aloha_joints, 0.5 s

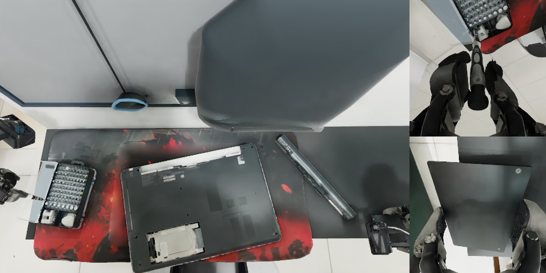R joints 7 10 -41 -111 -83 -48 22, 195 -469 13, 0 -1 -100, 100 5 0, 80. L joints -38 4 40 -120 2 -8 -83, 264 398 198, -7 -4 -100, -55 -83 8, 16. Camera 187 9 760, 33 1 -94, 0 -100 -1
[-0.655, 0.070, 0.697, -2.087, 0.037, -0.147, -1.449, 0.13, 0.125, 0.167, -0.723, -1.940, -1.454, -0.834, 0.389, 0.67]

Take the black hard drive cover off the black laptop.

[-0.655, 0.070, 0.697, -2.087, 0.037, -0.147, -1.449, 0.00, 0.023, 0.127, -0.665, -1.917, -1.443, -0.782, 0.376, 0.50]
